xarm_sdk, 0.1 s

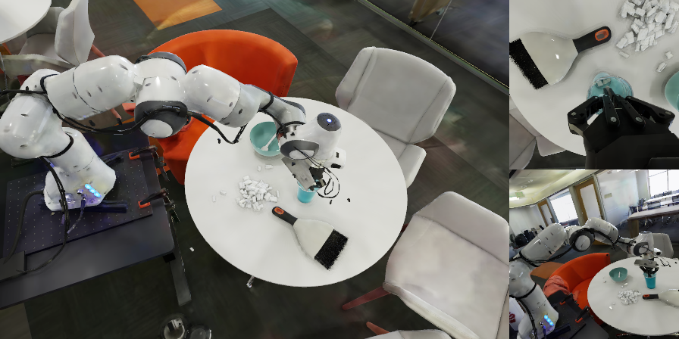R 712 -229 98, 0 1 -100, -17 99 1, 8. Camera 296 -700 1062, 22 52 -83, 93 -36 2
arm.set_servo_cartesian([712.3, -228.8, 97.7, 179.6, 0.0, -170.2])
arm.set_gripper_position(77)

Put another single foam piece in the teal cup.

arm.set_servo_cartesian([712.5, -229.1, 97.6, 179.6, 0.1, -170.2])
arm.set_gripper_position(1)
